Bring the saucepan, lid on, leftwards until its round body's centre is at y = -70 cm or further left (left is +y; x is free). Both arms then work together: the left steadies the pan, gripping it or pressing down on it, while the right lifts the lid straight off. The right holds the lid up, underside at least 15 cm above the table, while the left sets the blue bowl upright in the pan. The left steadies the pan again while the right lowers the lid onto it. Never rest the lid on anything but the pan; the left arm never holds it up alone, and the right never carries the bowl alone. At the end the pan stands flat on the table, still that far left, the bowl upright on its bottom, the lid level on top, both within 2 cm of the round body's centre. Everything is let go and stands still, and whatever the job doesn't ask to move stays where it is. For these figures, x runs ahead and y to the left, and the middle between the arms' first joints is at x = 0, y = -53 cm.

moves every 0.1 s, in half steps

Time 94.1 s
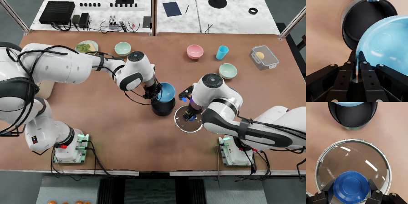C564 R552703324499600500578500563063e649600262 L506711356526596495578482561006e394592313

L524514508
L522514506
L518510506
L510506504
hold
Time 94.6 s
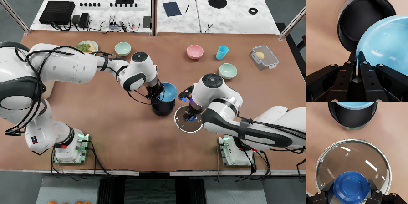C564 R552703324499600500578500563063e649600262 L509713357526596495576483562006e398594315

L498496500
L494494498
L494494496
L494494496
L494494496
L494494496
L494494498
L494494498
L494494498
L492496498
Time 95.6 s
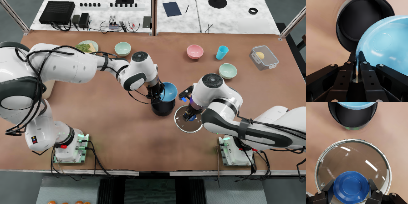C564 R552703324499600500578500563063e649600262 L510713357526596495576482562006e398594315

L492500496
L492502496
L492504496
L494502498
hold
